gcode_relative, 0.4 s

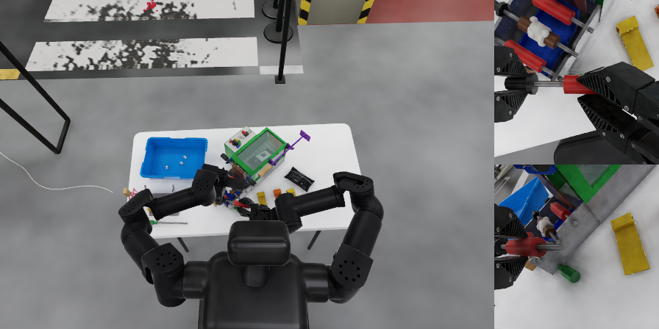R 366 54 131, 52 53 -67, -84 20 -50, 24. L 396 150 122, 1 2 -100, -97 24 0, 17. Camera -93 15 1377, 47 1 -88, 1 -100 -1

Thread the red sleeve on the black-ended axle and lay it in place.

T1 G91 G1 X1.6 Y5.6 Z-0.4 A0.0 B0.0 C0.0 S10.5
T2 G91 G1 X0.0 Y0.0 Z0.0 A0.0 B0.0 C0.0 S1.3
